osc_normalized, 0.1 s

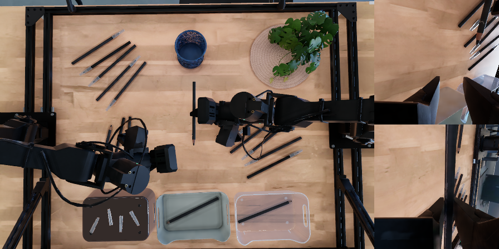R 44 -5 99, 2 85 -52, 1 52 85, 8. L -75 67 123, 3 -67 -74, 12 -73 67, 21. Camera -19 12 859, 4 1 -100, -2 -100 -1

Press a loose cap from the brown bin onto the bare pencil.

[0.000, 0.000, 0.002, 0.000, 0.000, 0.000, 1.00, -0.157, 0.092, 0.015, 0.177, 0.044, 0.077, 0.44]
